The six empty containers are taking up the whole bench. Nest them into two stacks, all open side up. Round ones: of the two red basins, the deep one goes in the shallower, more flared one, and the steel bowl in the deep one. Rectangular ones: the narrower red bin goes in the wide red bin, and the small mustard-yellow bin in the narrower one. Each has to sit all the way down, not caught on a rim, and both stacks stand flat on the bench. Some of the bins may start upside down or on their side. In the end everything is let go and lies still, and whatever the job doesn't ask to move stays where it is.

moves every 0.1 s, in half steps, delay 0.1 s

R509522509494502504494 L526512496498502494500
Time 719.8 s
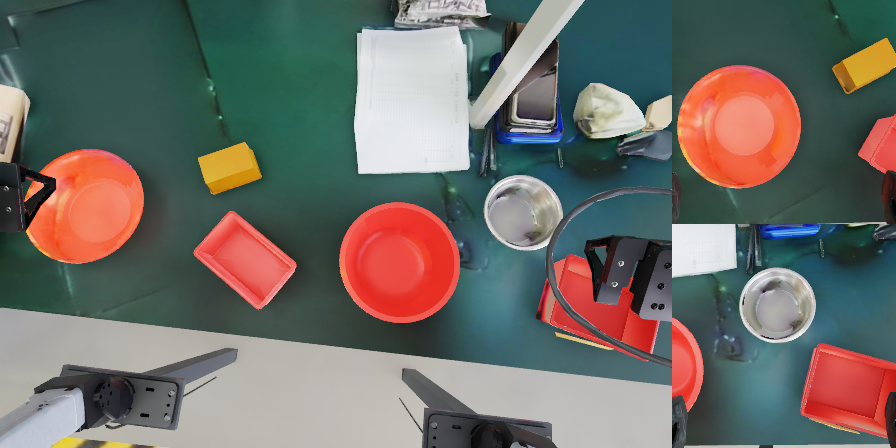C577 R579612270506587549600498490098 L404614291506588547599500489098

R517546519488504507494 L552524492495504490500
R524568526483506511487 L573532489493506486490
R526574532481506513490 L579526487497504484490
R524570532483506515495 L581522484497502482495
R516548525491504511500 L559510488499500484500
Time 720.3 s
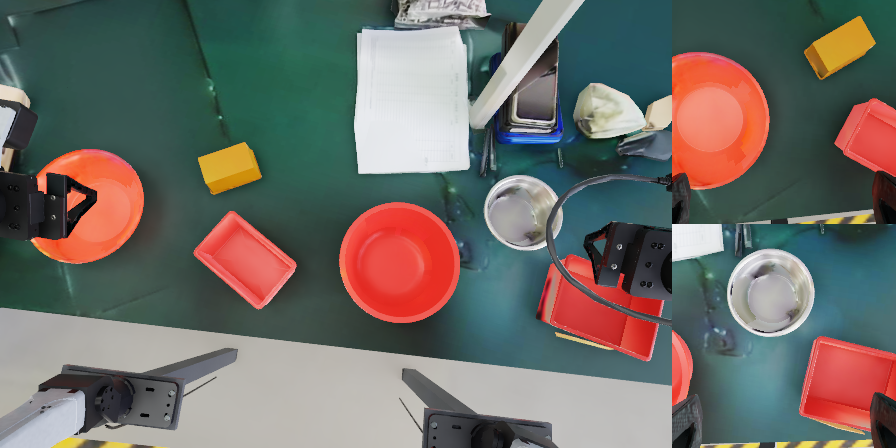C577 R583623274504592539599501487083 L415622290513591540598494483089

R514548523491504513490 L561512488499500484493
R516552527491504515490 L569516487497502482493
R522568533487504517495 L583522484493504482500
R514556525489502515500 L563514488495500484500
R514554523489502515490 L565516489493498484493
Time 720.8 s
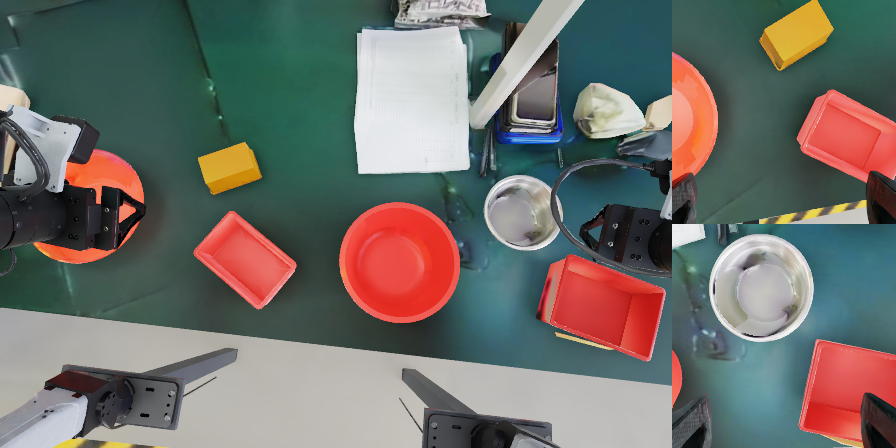C577 R588635279498596529598507483074 L428628287520591535597486480082

R516552527491504515490 L571524489491500485493
R522564535487504517495 L583530486487502483500
R516550529491504513500 L563526490489500487500
R518544531495504512490 L565526489487498487494
R521540537497504512490 L573526489487498487494
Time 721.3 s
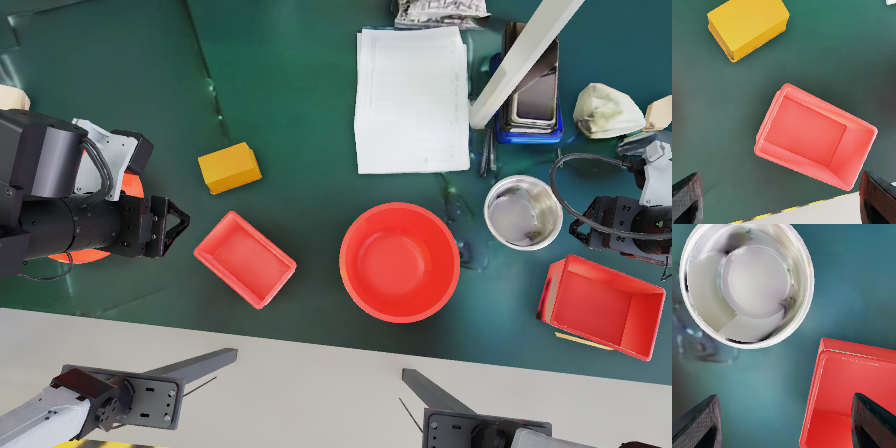C577 R591648282491598517597513479062 L441633285527592529595479479075

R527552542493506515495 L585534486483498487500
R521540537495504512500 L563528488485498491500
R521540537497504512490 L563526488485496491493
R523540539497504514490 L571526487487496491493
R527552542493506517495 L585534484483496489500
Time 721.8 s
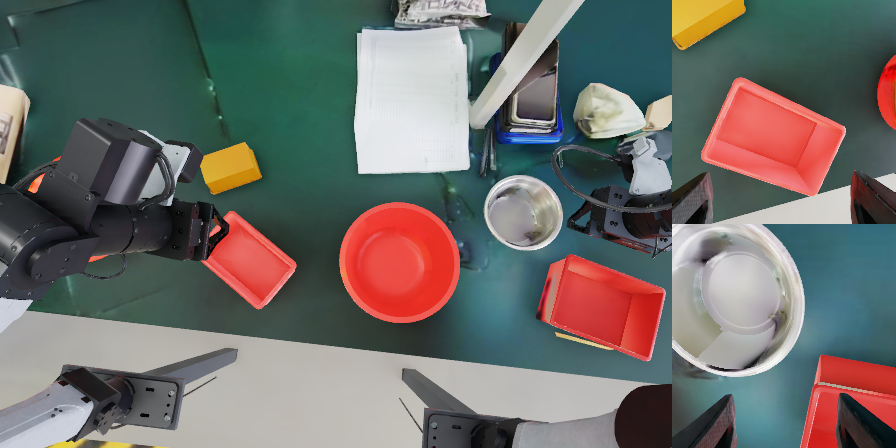C577 R595659287484598509595518475048 L454639283530593522594474479066

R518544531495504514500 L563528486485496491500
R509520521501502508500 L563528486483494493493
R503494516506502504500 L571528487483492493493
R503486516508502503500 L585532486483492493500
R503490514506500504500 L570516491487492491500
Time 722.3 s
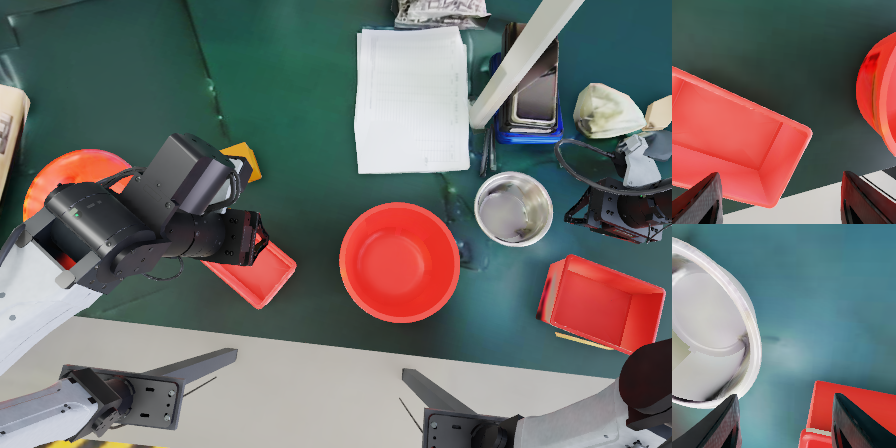C577 R598666291479598504594521472046 L467648280531594513594471483058

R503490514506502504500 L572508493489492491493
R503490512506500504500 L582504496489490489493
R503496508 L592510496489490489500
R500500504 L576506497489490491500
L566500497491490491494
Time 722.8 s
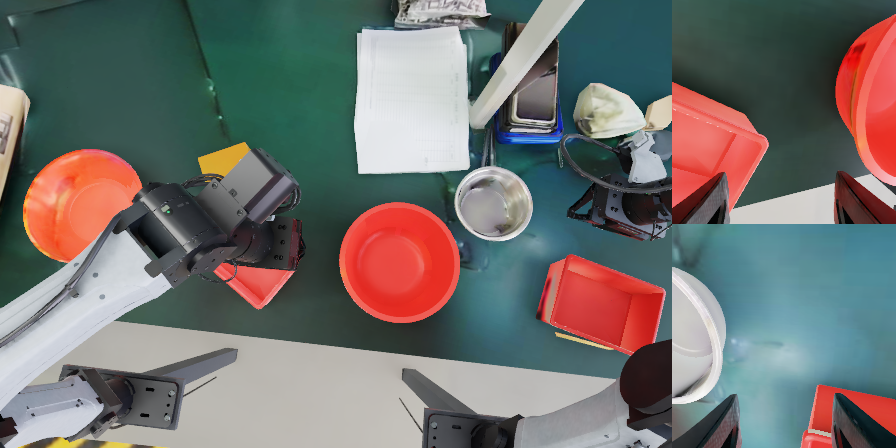C577 R598665292478597507593523472046 L480656277530595505595470490052

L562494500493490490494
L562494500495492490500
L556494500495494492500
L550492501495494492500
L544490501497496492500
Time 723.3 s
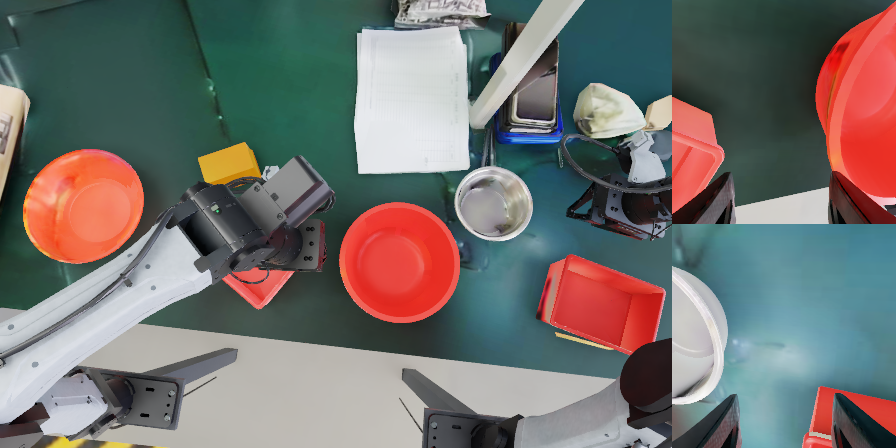C577 R598665292477597507593524473046 L488659276530596501595470496047

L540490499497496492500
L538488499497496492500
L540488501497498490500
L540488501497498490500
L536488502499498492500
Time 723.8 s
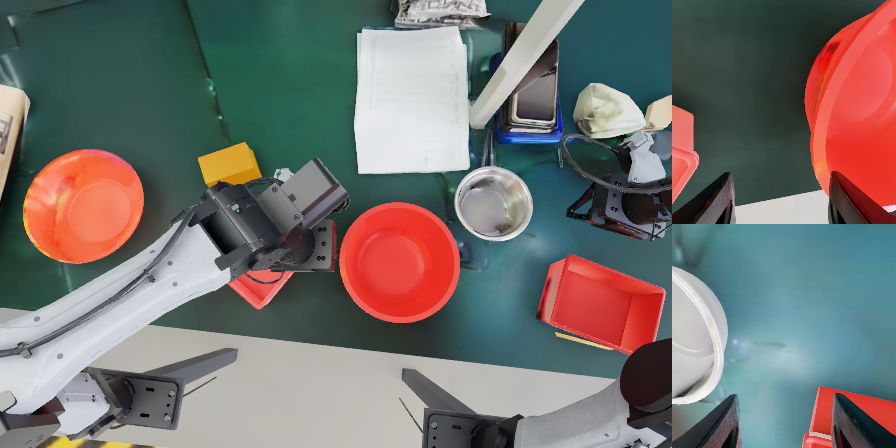C577 R598665292477597507593524473046 L491661276529596499596471499047

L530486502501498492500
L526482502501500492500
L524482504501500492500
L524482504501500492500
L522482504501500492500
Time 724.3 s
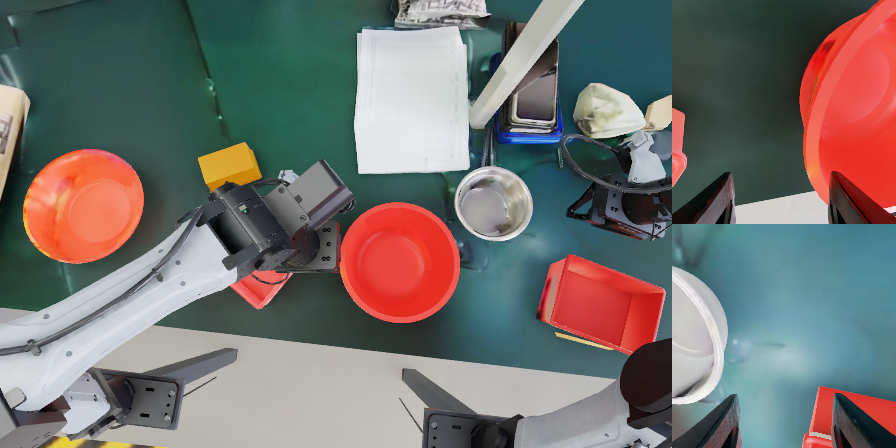C577 R598665292477597507593524473046 L493661276530595499595470500047

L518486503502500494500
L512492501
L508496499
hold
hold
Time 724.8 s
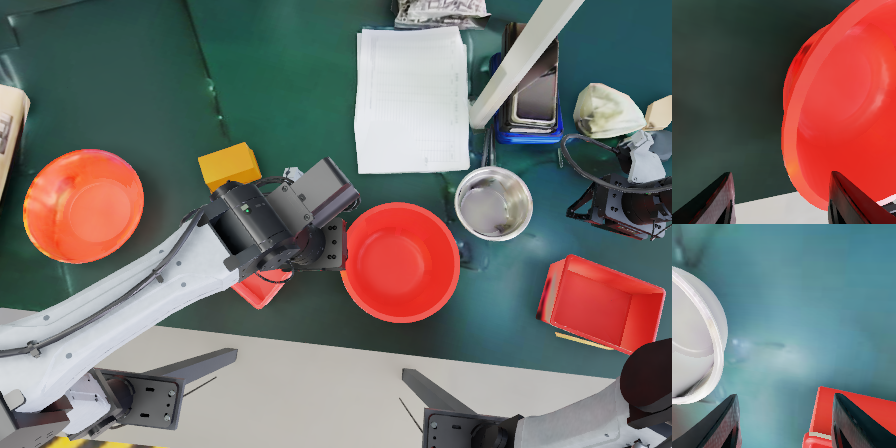C577 R598665292477597507593524473046 L495659276532595500595468500047

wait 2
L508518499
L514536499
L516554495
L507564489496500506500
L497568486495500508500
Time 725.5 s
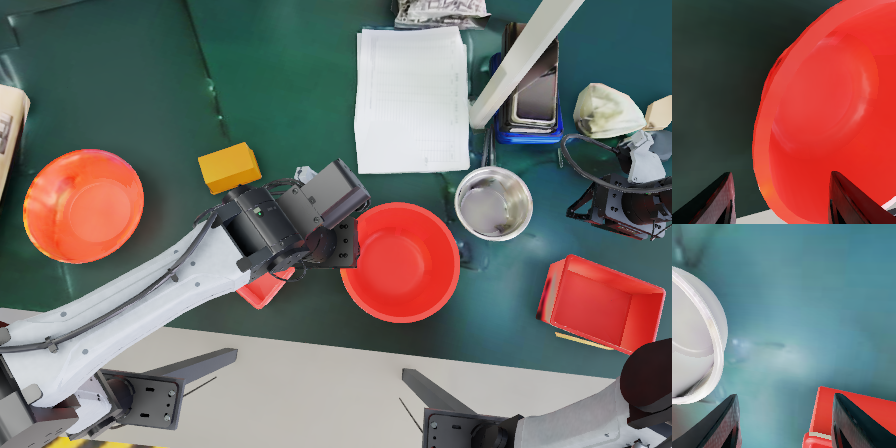C577 R598665292477597507593524473046 L501662277537593502593463498047

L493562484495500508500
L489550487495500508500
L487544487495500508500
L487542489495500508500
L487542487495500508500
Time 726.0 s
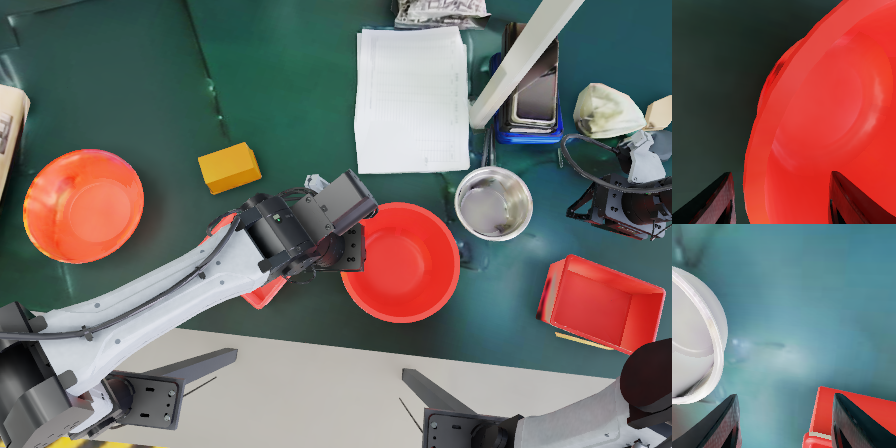C577 R598665292477597507593524473046 L503668277537593501593463498047

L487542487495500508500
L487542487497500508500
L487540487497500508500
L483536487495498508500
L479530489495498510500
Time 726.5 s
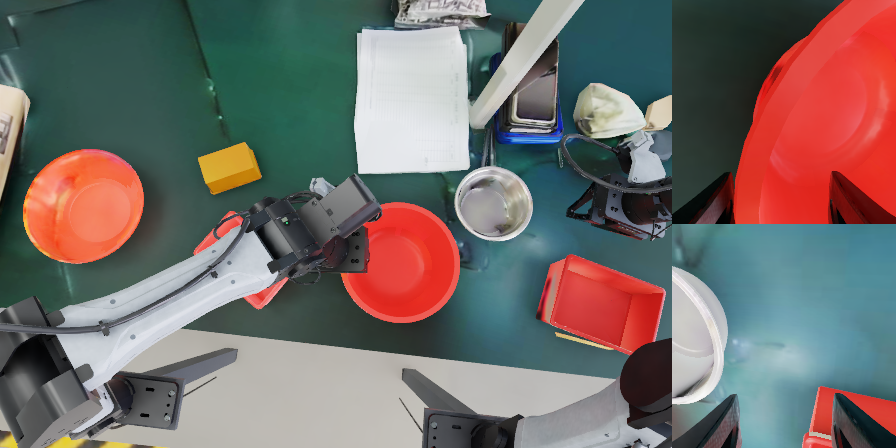C577 R598665292477597507593524473046 L505671277537593501593463498047

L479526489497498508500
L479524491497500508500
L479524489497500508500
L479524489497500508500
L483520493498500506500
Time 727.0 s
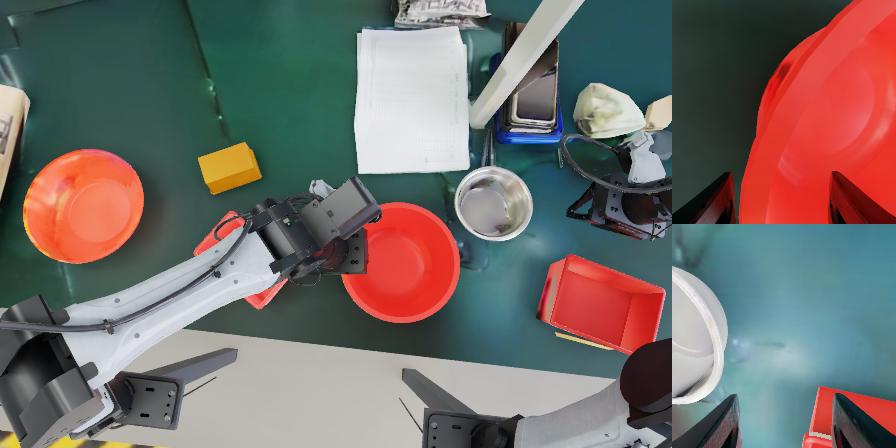C577 R598665292477597507593524473046 L504673276536593500593464498047

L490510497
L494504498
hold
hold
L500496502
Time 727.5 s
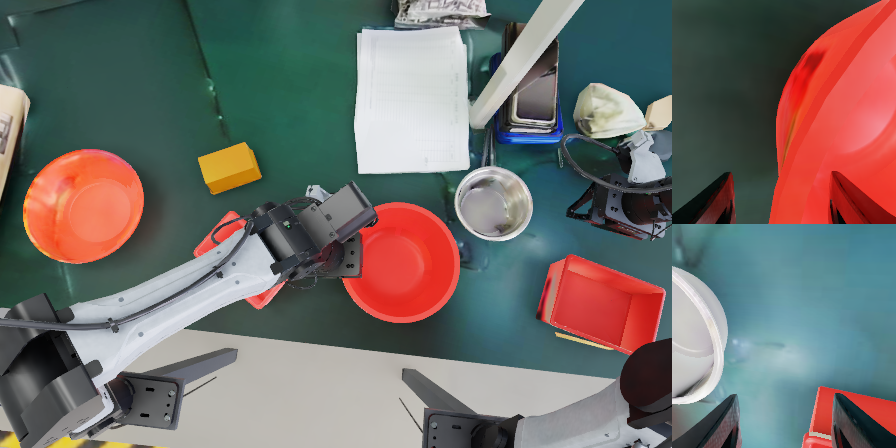C577 R598665292477597507593524473046 L502676275533594499594467499047

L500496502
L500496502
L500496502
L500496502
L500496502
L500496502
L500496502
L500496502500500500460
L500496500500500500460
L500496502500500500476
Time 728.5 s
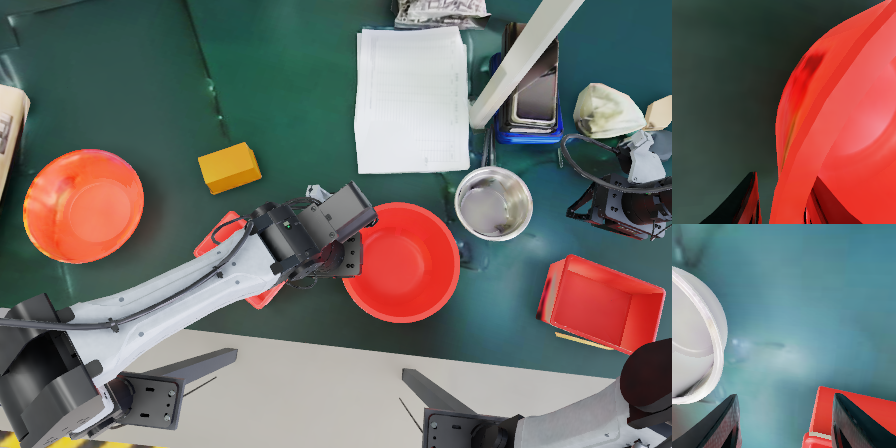C577 R598665292477597507593524473046 L502676275533594499594467499017

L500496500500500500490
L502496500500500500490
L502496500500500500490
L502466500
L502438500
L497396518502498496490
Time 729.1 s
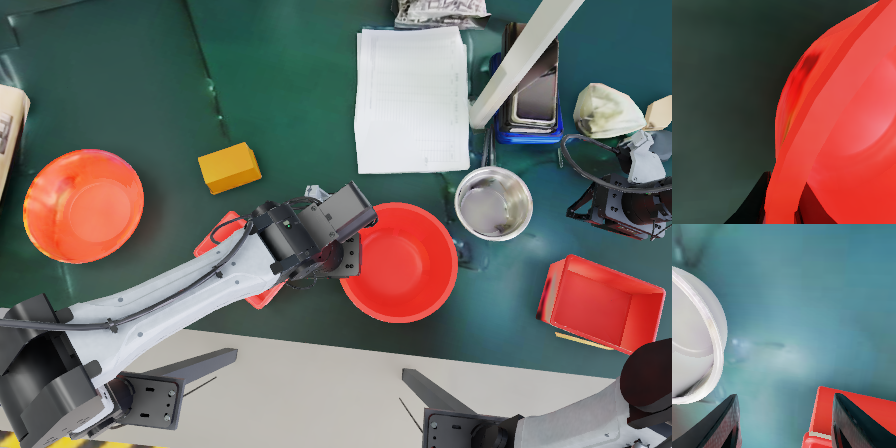C577 R598665292477597507593524473046 L501675274531595498595469500010

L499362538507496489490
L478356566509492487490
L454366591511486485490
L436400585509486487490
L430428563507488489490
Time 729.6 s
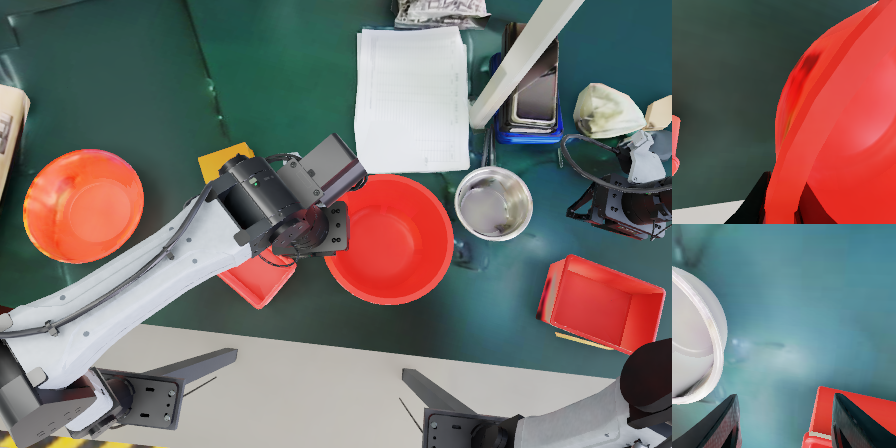C577 R598665292477597507593524473046 L494655282528596499596472505010

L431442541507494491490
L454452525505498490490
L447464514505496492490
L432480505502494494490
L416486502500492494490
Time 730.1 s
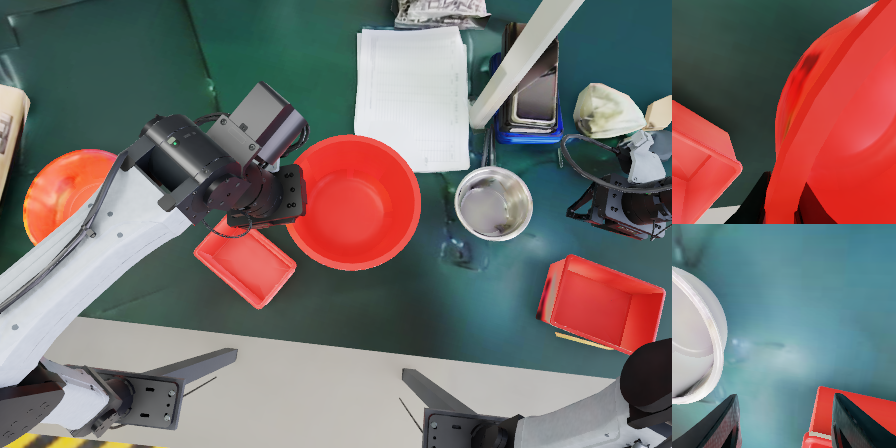C577 R598665292477597507593524473046 L480648290529596504595471511010

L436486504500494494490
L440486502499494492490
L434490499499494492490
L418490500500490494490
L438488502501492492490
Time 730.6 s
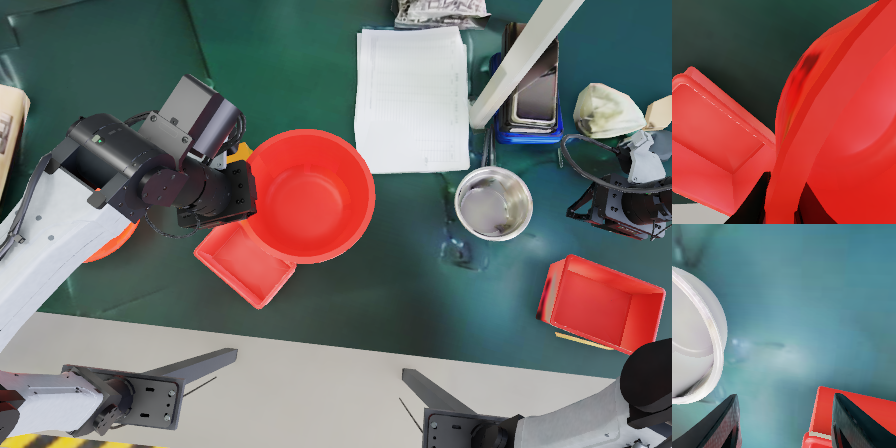C577 R598665292477597507593524473046 L464647291528596506594471518010

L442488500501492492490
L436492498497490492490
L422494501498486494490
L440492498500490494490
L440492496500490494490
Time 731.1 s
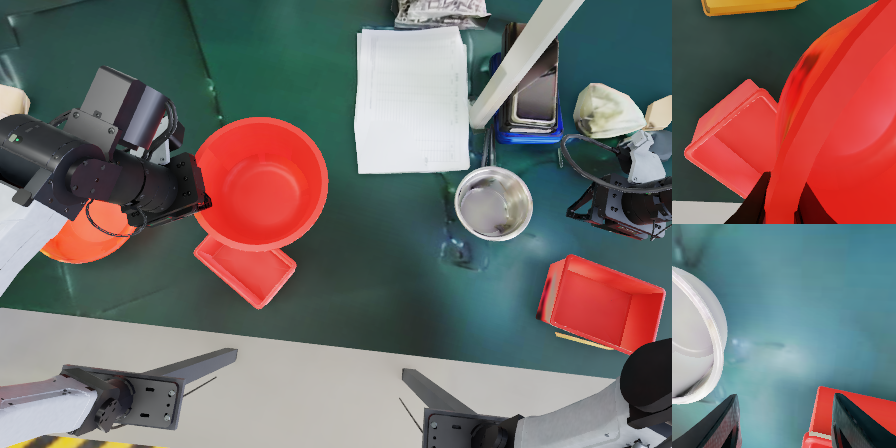C577 R598665292477597507593524473046 L449646292528596509592471527010

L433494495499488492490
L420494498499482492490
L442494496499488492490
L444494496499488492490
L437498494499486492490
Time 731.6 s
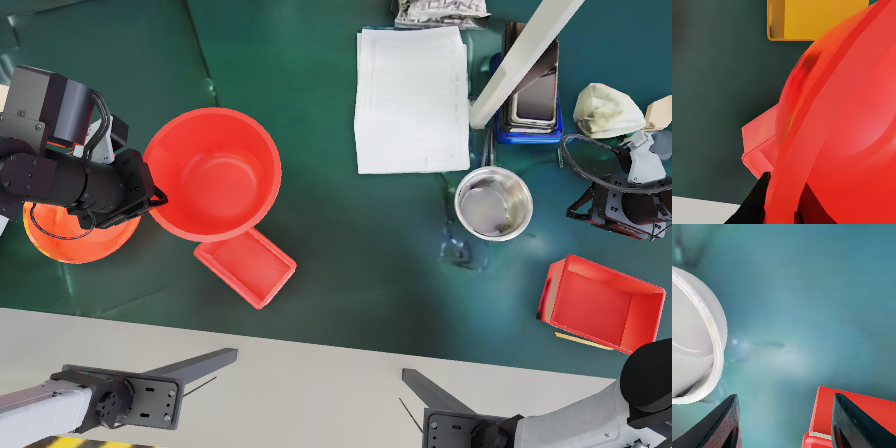C577 R598665292477597507593524473046 L434645293527596513588470537010

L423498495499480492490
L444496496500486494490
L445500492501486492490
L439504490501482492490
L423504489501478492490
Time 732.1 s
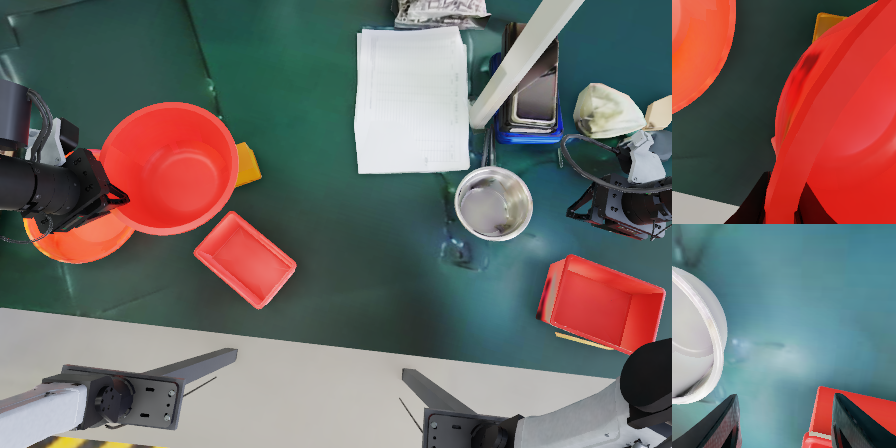C577 R598665292477597507593524473046 L419646293525596516582471549010

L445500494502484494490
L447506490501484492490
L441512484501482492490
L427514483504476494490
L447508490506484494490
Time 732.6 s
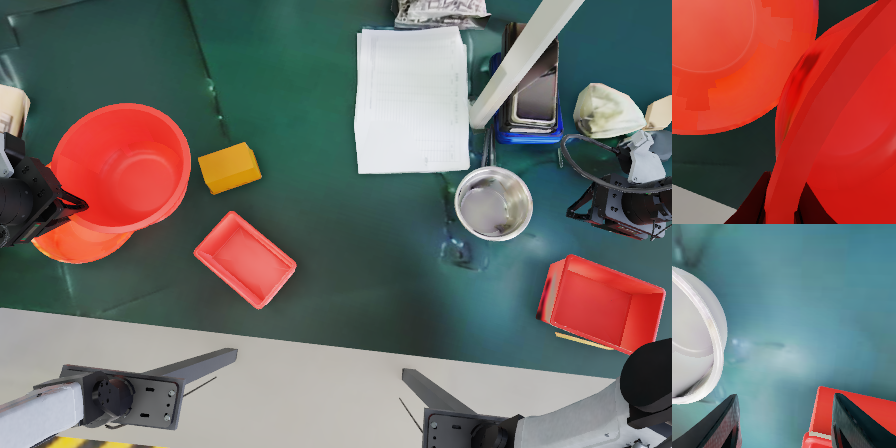C577 R598665292477597507593524473046 L403648290522596519572471562010

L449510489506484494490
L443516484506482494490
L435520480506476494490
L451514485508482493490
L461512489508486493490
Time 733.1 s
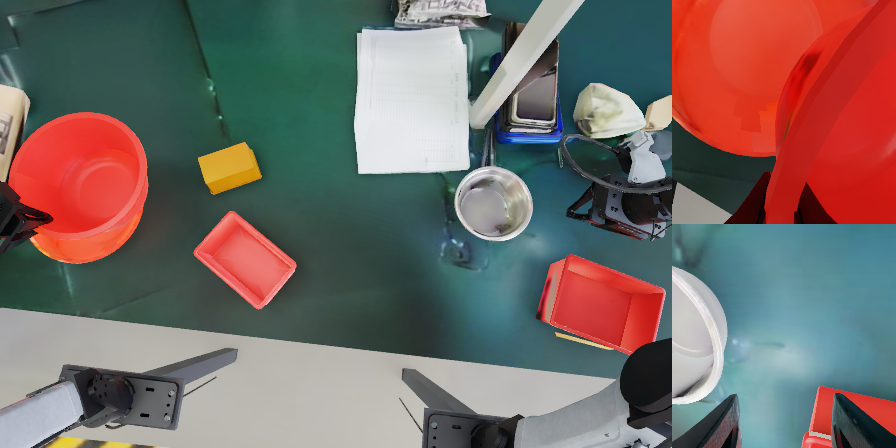C577 R598665292477597507593524473046 L389651286519596522561471573010

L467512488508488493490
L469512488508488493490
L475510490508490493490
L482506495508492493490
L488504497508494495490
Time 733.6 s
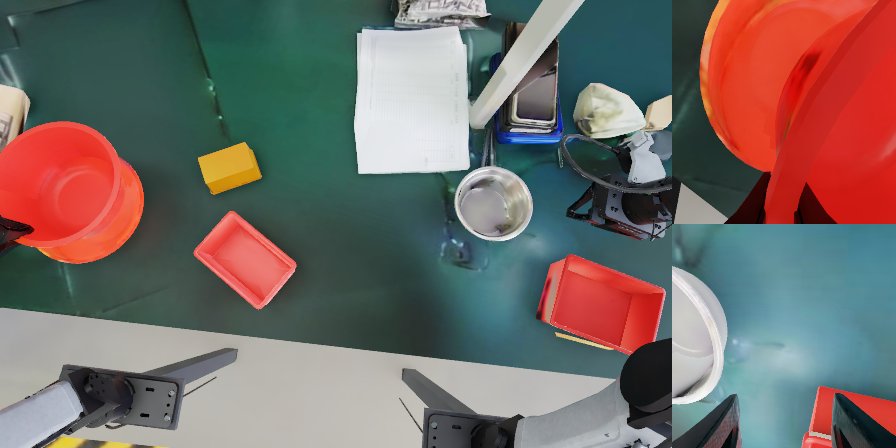C577 R598665292477597507593524473046 L381654283517596524554470579010

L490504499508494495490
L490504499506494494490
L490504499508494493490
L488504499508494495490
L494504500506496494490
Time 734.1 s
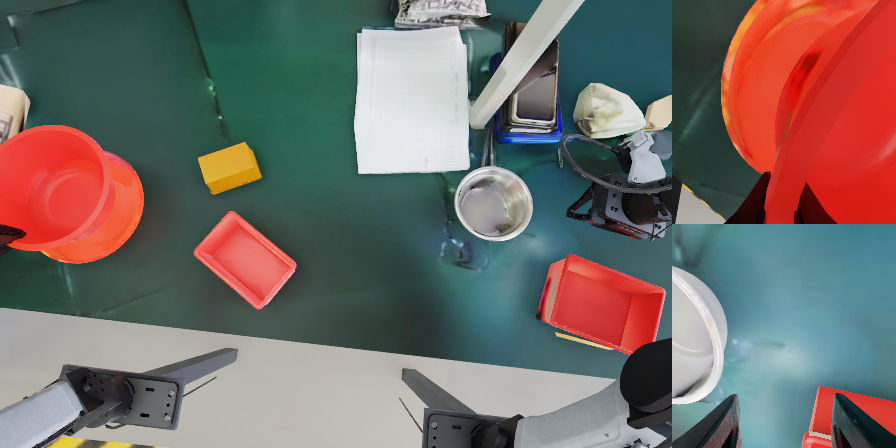C577 R598665292477597507593524473046 L378656281516595526550470581010

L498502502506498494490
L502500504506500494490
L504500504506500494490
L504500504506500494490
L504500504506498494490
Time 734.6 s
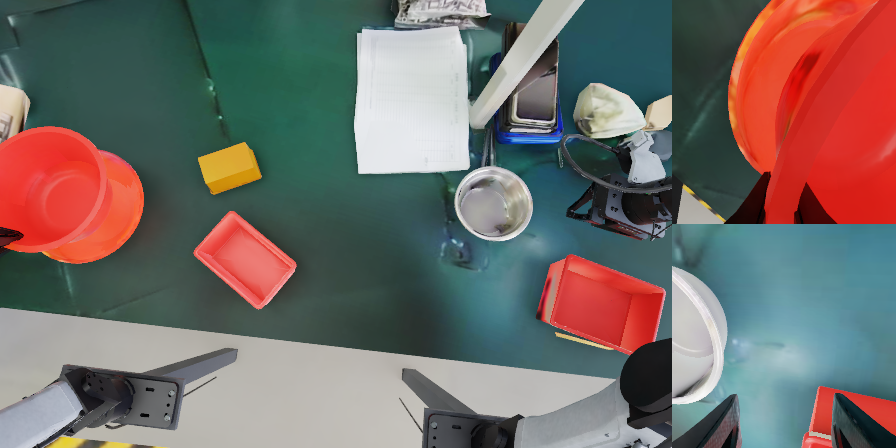C577 R598665292477597507593524473046 L377656281515595526550470581010

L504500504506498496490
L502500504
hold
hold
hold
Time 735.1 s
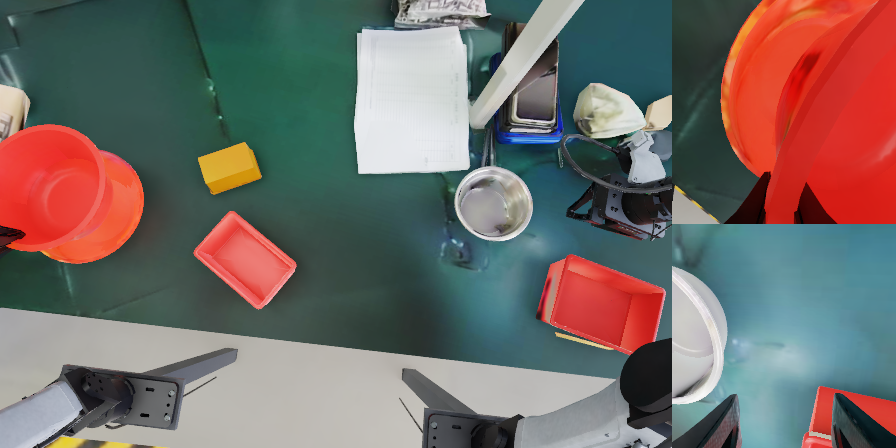C577 R598665292477597507593524473046 L377656281518594528548467581010

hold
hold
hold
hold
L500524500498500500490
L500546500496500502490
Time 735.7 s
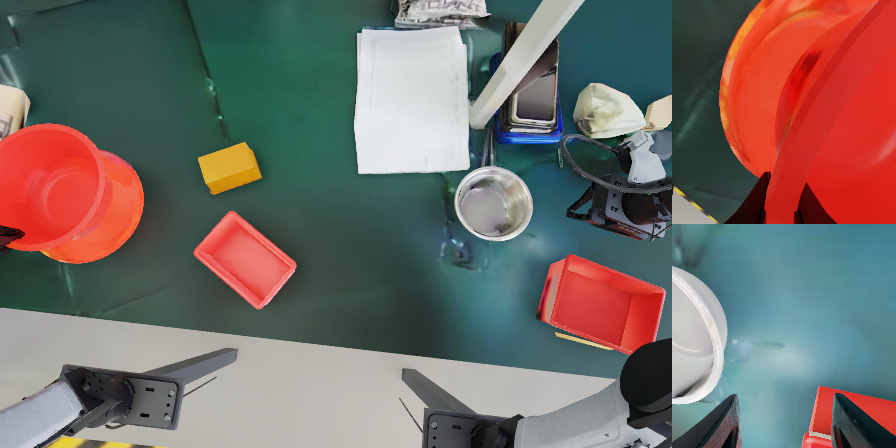C577 R598665292477597507593524473046 L377656282517594529549466581010

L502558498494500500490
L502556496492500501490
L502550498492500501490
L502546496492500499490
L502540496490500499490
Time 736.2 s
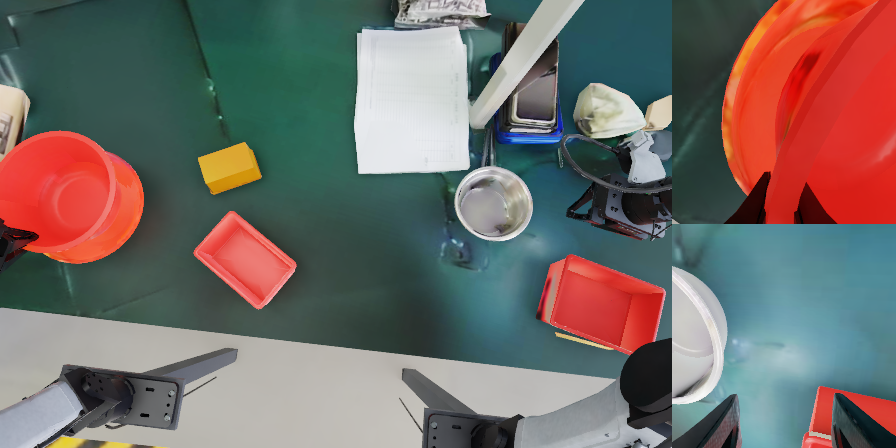C577 R598665292477597507593524473046 L377665282516594531549465580010

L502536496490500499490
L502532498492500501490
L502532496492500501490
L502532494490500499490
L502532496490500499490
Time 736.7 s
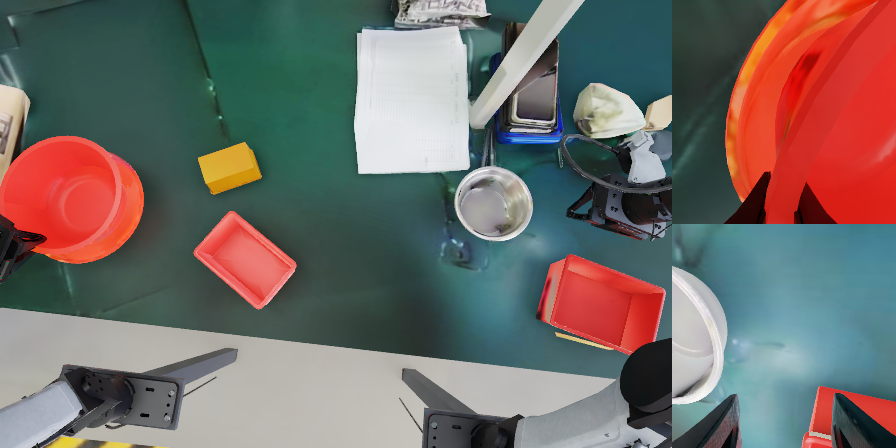C577 R598665292477597507593524473046 L377669282516594531549465580010

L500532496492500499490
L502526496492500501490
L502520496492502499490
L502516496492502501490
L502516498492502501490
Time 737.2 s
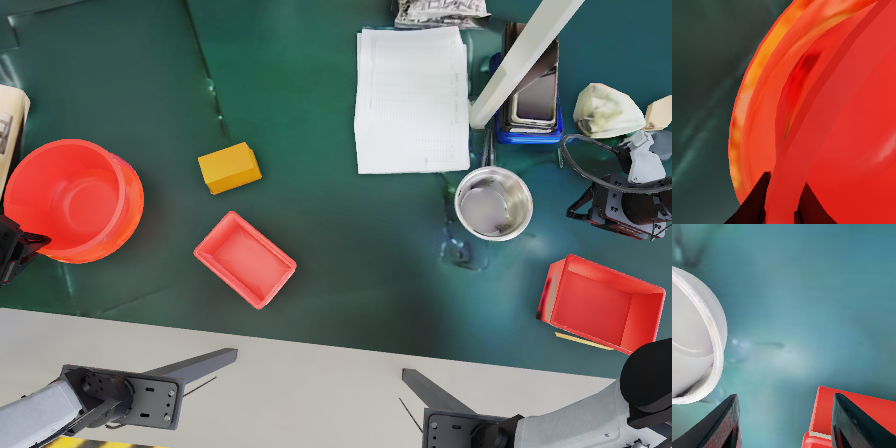C577 R598665292477597507593524473046 L377671282516594530548466580010

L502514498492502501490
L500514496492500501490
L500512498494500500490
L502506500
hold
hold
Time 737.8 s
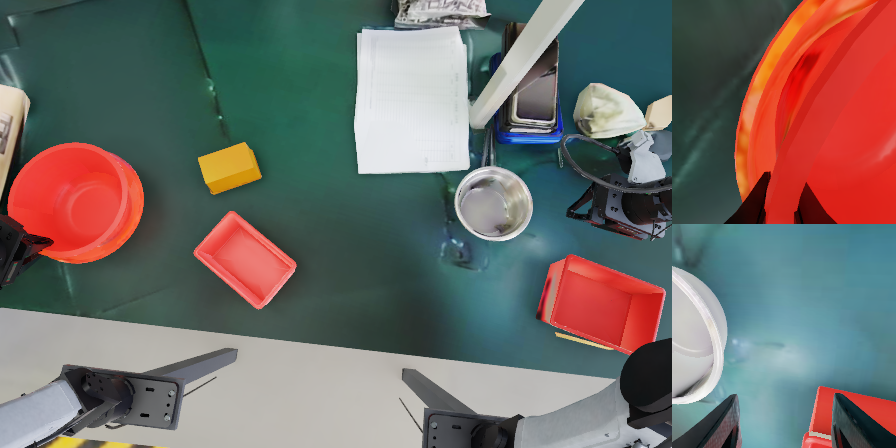C577 R598665292477597507593524473046 L377673281516595527549468581010

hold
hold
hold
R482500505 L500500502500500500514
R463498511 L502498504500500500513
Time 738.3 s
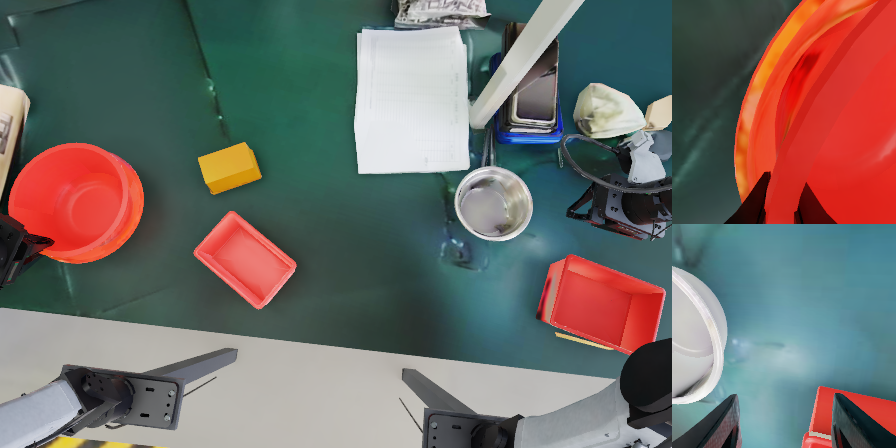C577 R598665292477597507593524473046 L377673281516595527548469582011

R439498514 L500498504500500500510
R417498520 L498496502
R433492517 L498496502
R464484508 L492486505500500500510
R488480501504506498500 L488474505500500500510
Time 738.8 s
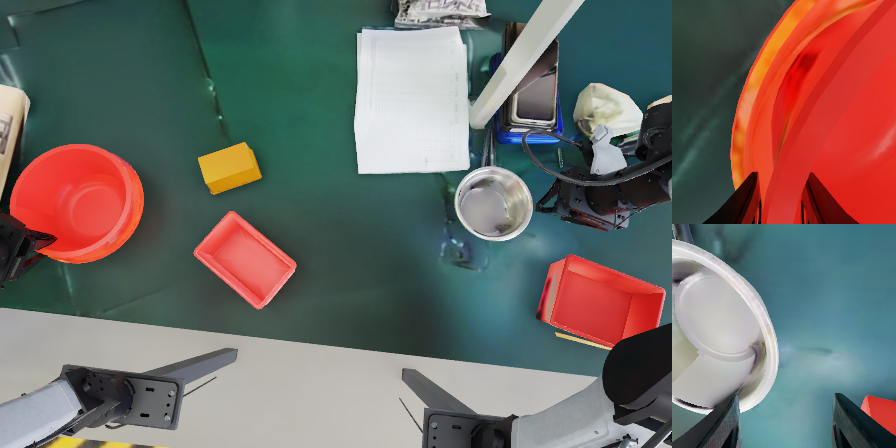C577 R586668295476597503594524474046 L377673282516595527548469582024

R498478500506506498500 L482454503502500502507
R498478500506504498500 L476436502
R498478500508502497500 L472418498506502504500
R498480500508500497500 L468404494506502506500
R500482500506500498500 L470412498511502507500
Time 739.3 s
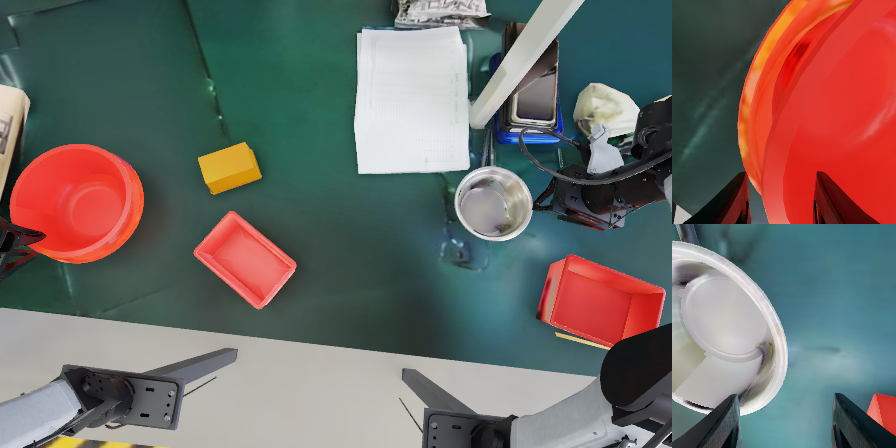C577 R585667296477597504593523472046 L376665280519595523547471583033

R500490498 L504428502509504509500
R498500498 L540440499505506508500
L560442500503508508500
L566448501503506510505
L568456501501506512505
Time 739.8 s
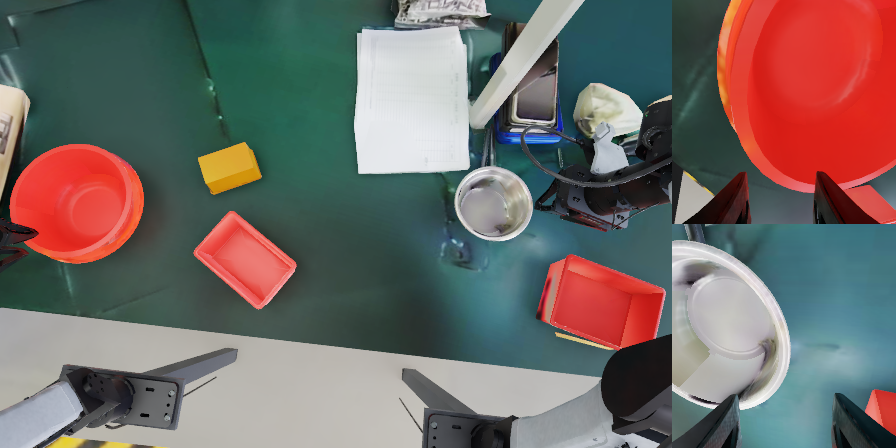C577 R585665295477597506593523472046 L383655279519596522552471580034

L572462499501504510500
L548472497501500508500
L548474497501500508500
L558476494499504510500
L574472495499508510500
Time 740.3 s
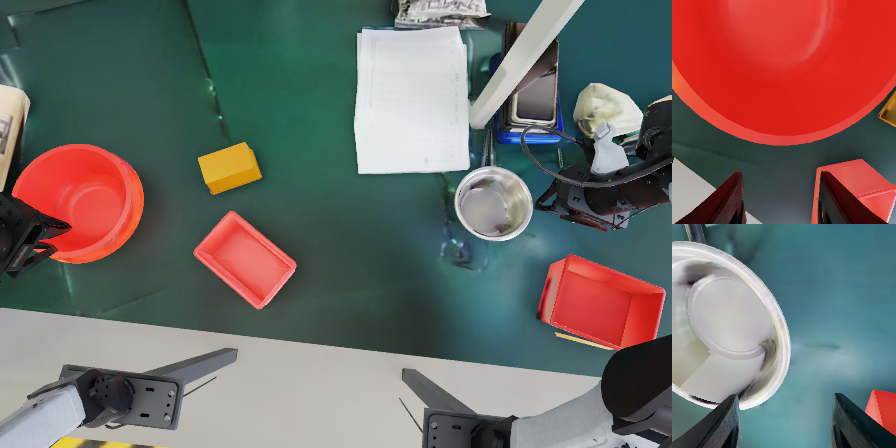C577 R585665295477597506593523472046 L398651280517596520560474576037

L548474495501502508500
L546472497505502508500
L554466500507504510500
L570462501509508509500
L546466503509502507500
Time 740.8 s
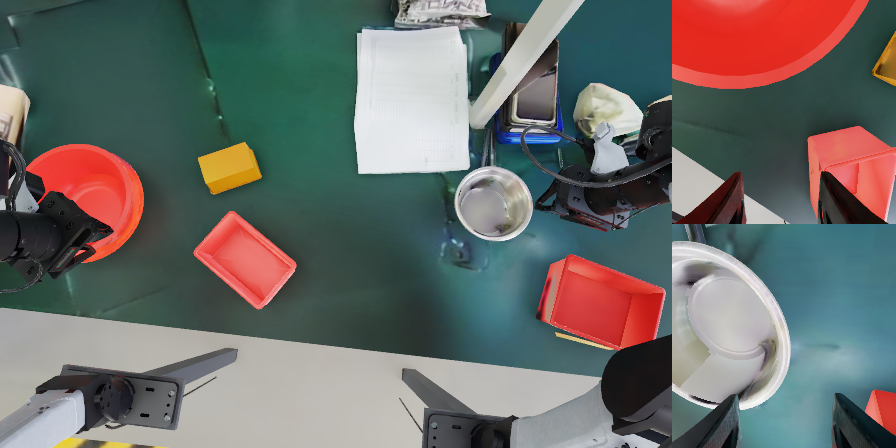C577 R585665295477597506593523472046 L413650279516597516569478569037

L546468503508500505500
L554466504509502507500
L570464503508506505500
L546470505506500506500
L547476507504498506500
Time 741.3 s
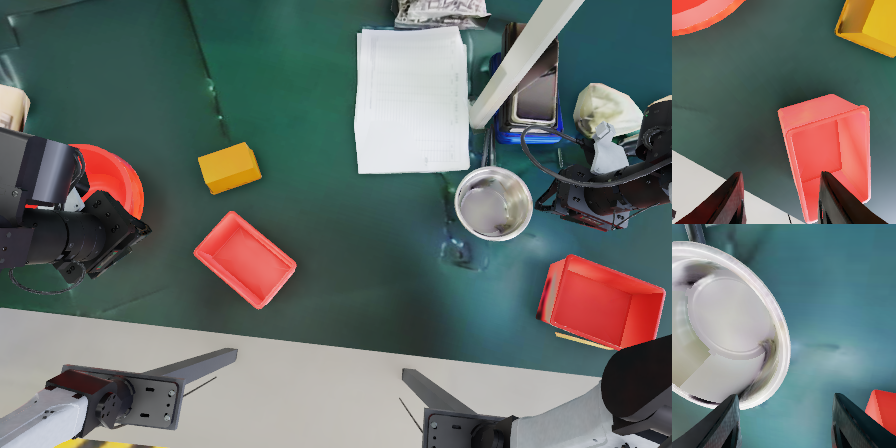C577 R585665295477597506593523472046 L428646279516597517575477562037

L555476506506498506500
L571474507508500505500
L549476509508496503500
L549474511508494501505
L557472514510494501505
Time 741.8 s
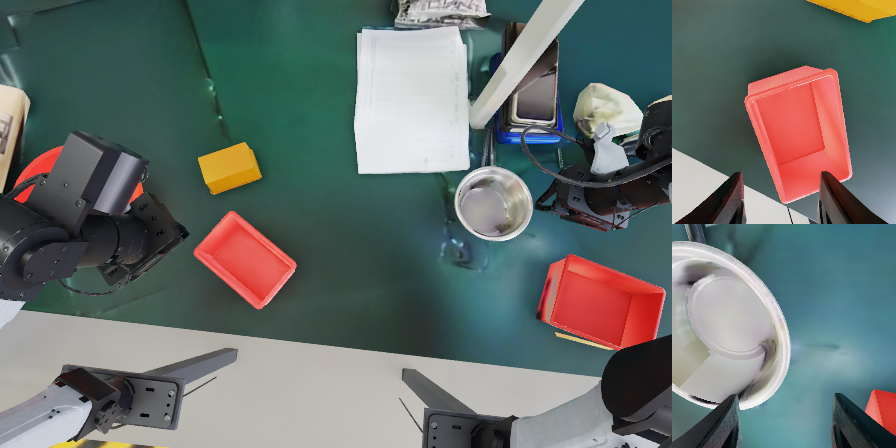C577 R585665295477597506593523472046 L441644278514597517578478559038

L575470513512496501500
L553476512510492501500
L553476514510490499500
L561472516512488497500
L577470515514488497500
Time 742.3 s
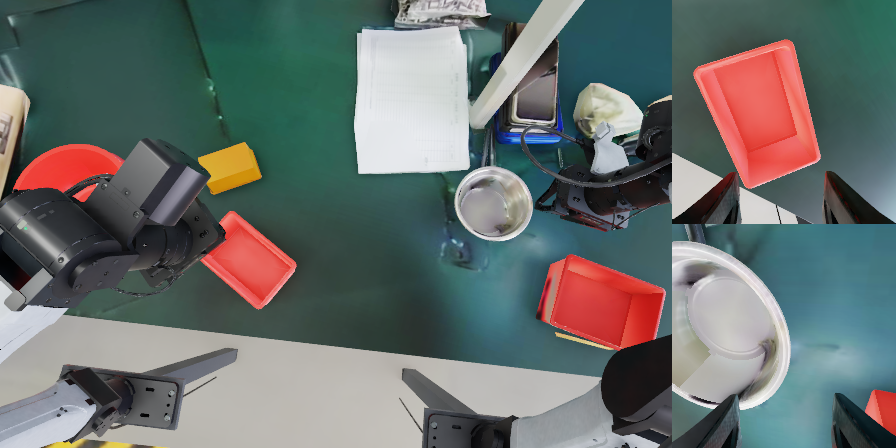C577 R585665295477597506593523472046 L455641278514597520579477557041

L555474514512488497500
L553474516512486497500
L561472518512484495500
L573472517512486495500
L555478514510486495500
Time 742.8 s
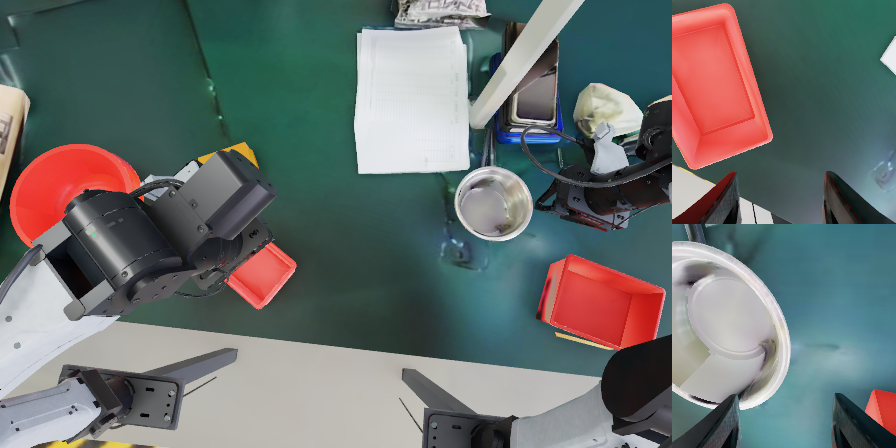C577 R585665295477597506593523472046 L470638279516596524576472559041

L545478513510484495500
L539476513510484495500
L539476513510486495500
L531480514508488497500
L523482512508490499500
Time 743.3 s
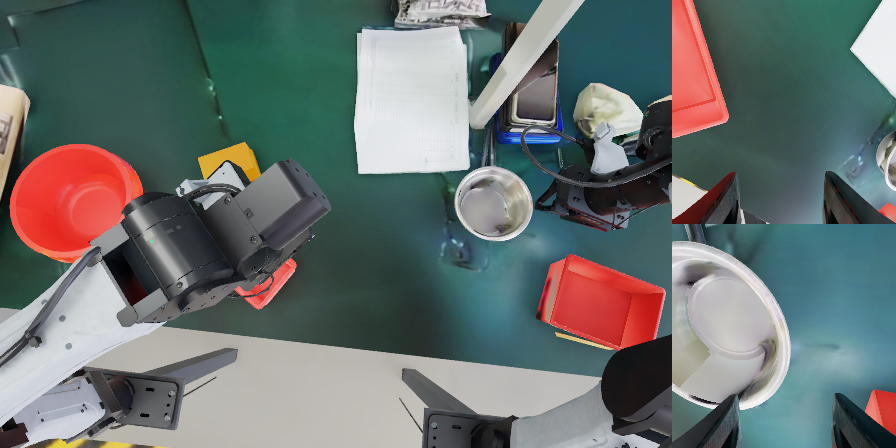C577 R585665295477597506593523472046 L481637279518594528571468562041

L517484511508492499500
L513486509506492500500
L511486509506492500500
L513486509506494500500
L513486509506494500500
